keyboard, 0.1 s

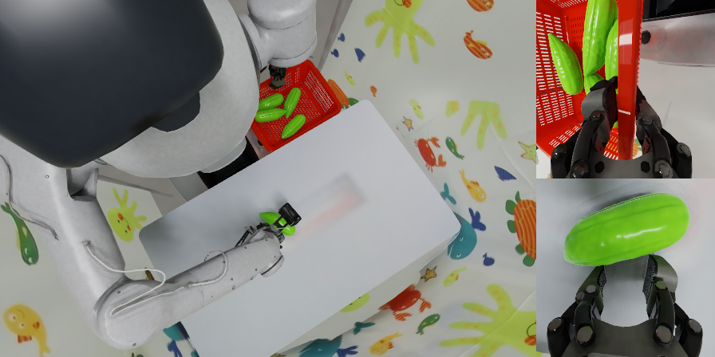R 11 936 -39, 11 98 18, 66 6 -75, 49. L 25 1005 542, -15 78 -61, -50 47 73, 12. Camera 958, 0 99 16, 100 0 0

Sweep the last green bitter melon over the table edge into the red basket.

R> d8 w12 q3 x1 L> x12
